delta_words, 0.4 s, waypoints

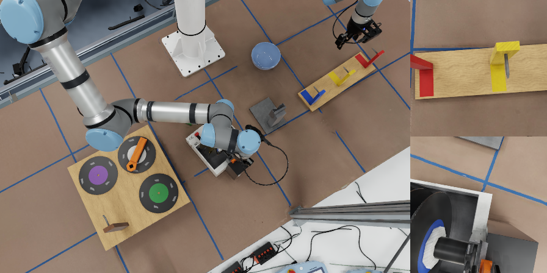R 132 1251 240, 0 100 0, 77 0 -64, 21. L 665 1255 785, 10 99 -8, -87 5 -50, 87. Camera 1445, 0 97 26, 100 0 0

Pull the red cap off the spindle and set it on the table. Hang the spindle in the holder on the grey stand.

R left 13 up 32 away 3 tipaway 6 cw 15 open 1 L left 95 up 7 near 56 tipnear 2 ccw 1 tipright 1 open 1
